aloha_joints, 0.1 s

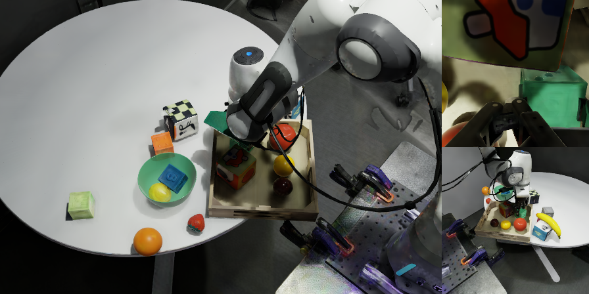R joints 2 35 -3 -126 5 162 81, 536 -10 34, 0 0 -100, 99 10 0, 48. Camera 85 590 1110, 37 -42 -83, -75 -66 0
[0.040, 0.604, -0.049, -2.208, 0.083, 2.823, 1.406, 0.54]

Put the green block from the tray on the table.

[0.039, 0.526, -0.052, -2.263, 0.073, 2.800, 1.384, 0.10]
